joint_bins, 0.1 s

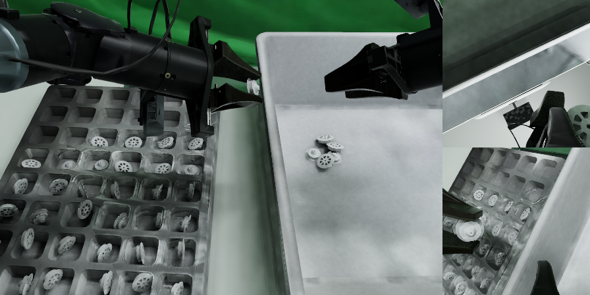R joints 3 105 -81 60 57 -47, 432 -121 181, 31 73 -61, 47 -68 -57, 47. L joints -19 110 -81 -74 46 -48, 417 3 184, 28 -84 -47, 89 5 44, 27. Camera 29 33 509, 66 1 -75, 2 -100 1

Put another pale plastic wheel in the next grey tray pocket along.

129 132 122 119 130 129 123 134 126 128 137 131 119 11
